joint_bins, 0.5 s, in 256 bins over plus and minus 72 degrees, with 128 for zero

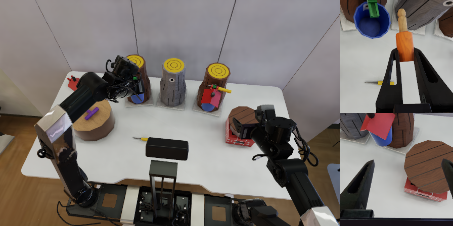R joints 12 63 -53 16 4 3, 259 -262 248, 87 24 -44, 24 -97 -6, 83. L joints -33 102 -111 55 12 -39, 345 144 255, 66 -20 -72, 5 -95 31, 19. Camera -154 -17 865, 55 4 -83, 10 -99 3

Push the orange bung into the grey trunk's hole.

60 133 105 162 176 97 222 114 133 169 62 128 121 0
